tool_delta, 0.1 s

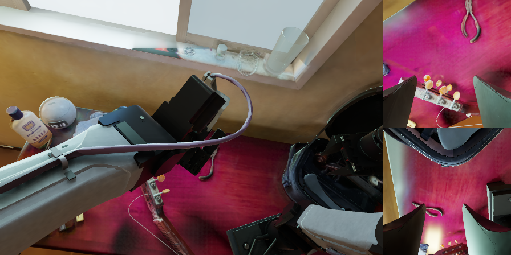R 422 459 184, 16 99 2, 4 2 -100, 48. L 46 448 200, 33 80 50, 81 4 -59, 76. Camera 686, 13 87 48, 99 -15 0

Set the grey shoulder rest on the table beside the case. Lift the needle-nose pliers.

R526524541484499544499 L527542557500510498499
